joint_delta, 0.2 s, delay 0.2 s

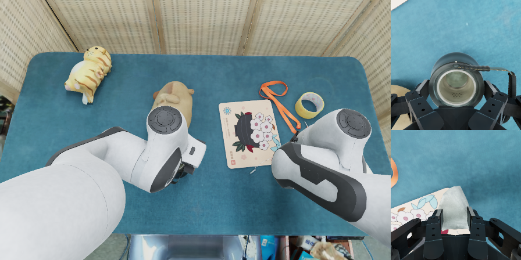R joints -21 6 18 -146 1 155 52, 468 -259 102, 5 5 -100, -98 18 -4, 35. L joints -14 5 -6 -147 1 153 42, 423 99 96, 0 0 -100, -96 29 0, 80. Camera 224 26 879, 37 2 -93, 10 -100 1

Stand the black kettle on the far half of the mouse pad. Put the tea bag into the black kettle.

R476476514487616491404465 L466552488583515467394460
